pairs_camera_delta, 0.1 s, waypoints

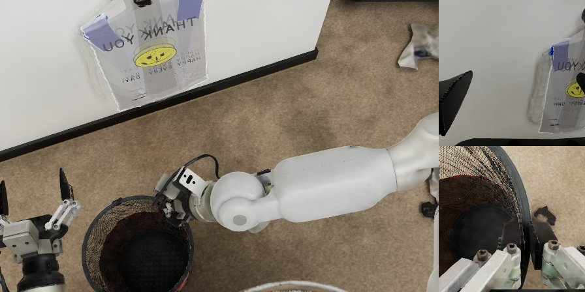R -128 131 982, -54 13 83, 49 -76 44, 7. L -319 48 742, -22 -92 33, 97 -22 5, 100. Camera 1215, 0 -39 -92

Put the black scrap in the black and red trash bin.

R: position x=+34 y=-18 z=-1 rotation rx=+0.5 ry=-0.9 rz=-1.5 grip=-7 | L: position x=+12 y=+11 z=+19 rotation rx=-8.3 ry=+1.9 rz=+0.2
